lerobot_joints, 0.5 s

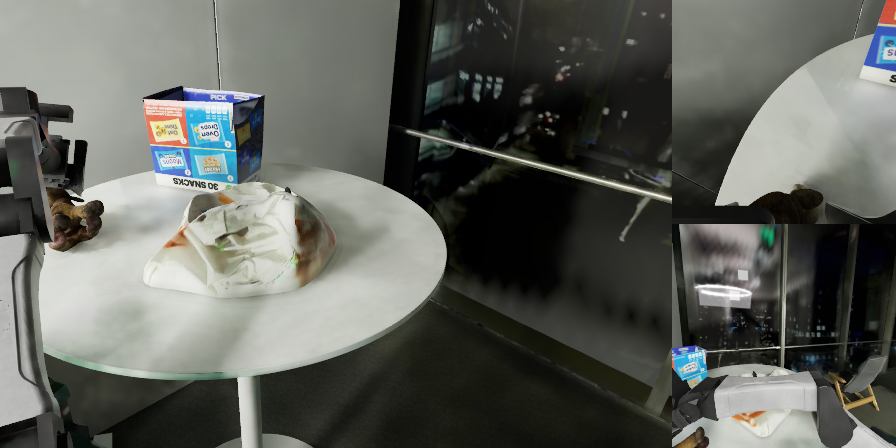R joints 50 143 139 -29 10 13, 437 494 82, 66 53 -53, 57 -82 -10, 74. Camera -141 -349 442, 84 34 -43, 39 -92 5
{"j1.pos": 50.3, "j2.pos": 142.7, "j3.pos": 138.7, "j4.pos": -28.6, "j5.pos": 10.1, "j6.pos": 12.7, "grip.pos": 100}

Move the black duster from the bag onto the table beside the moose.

{"j1.pos": 50.4, "j2.pos": 139.0, "j3.pos": 137.3, "j4.pos": -28.4, "j5.pos": 10.3, "j6.pos": 12.7, "grip.pos": 100}
